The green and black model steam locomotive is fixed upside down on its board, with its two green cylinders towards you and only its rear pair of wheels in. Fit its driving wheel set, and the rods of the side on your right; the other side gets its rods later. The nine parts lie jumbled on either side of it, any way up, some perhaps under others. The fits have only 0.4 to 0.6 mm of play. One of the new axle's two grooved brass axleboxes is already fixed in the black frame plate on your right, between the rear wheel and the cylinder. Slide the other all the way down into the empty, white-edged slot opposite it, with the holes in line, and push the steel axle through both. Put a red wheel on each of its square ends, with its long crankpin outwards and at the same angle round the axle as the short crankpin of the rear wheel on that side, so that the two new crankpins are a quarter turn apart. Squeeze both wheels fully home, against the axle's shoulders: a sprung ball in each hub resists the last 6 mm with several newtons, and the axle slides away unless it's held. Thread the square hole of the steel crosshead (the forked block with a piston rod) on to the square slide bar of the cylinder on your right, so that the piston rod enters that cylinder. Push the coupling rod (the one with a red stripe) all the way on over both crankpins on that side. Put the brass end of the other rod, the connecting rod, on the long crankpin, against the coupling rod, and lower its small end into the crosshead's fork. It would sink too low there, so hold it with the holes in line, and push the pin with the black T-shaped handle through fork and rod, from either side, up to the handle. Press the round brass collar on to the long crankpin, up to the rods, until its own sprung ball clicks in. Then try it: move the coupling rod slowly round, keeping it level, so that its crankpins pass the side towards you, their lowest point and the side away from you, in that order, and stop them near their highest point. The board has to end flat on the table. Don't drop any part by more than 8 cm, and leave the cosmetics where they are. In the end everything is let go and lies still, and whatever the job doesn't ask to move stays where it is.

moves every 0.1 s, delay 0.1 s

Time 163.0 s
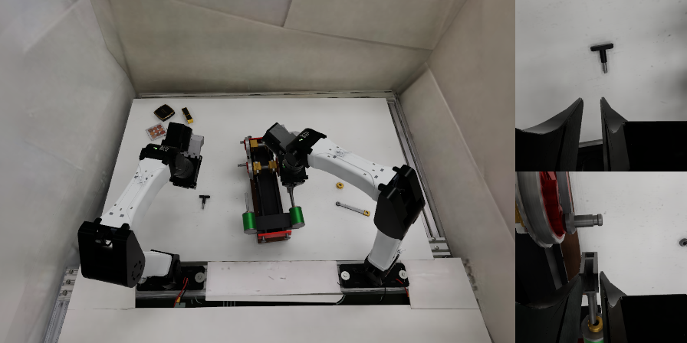C559 R521705361500595532599496510018 L444703359507592537598500480019

R501501500
R501500501
hold
R501499500
R500499500
hold
R499500500
hold
hold
hold
hold
R500500500
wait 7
R500500497
R500500494
R500500494
R501500491
R501501488
R501501487
R502501484
R502501482
R502501481
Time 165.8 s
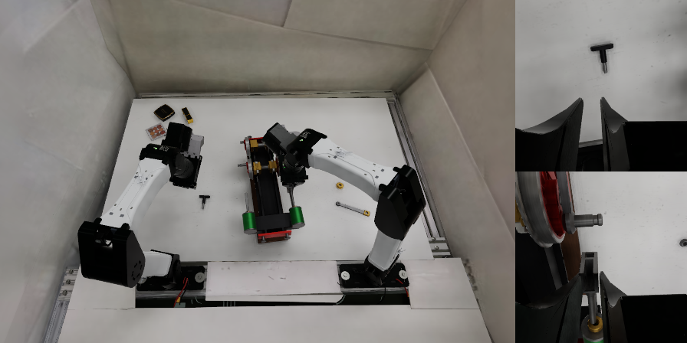C559 R521705361499595533599497510018 L444703359507592537598500480019

R502501478
R503501475
R503501474
R503501472497500499490
